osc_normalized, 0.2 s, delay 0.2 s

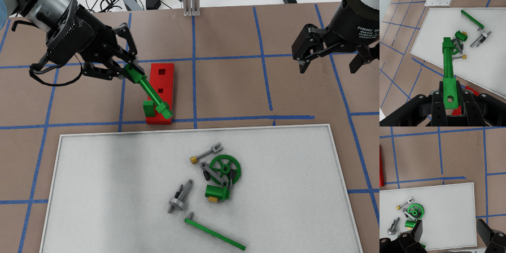R 474 -250 362, 3 -2 -100, -7 -100 2, 88. L 519 121 309, -21 -61 -76, -42 76 -49, 23. Camera 176 -4 792, 41 2 -91, -2 -100 -4

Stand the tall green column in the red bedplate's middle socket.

[0.000, 0.000, 0.000, 0.000, 0.000, 0.000, -1.00, 0.074, -0.007, -0.063, -0.056, -0.168, -0.169, 1.00]
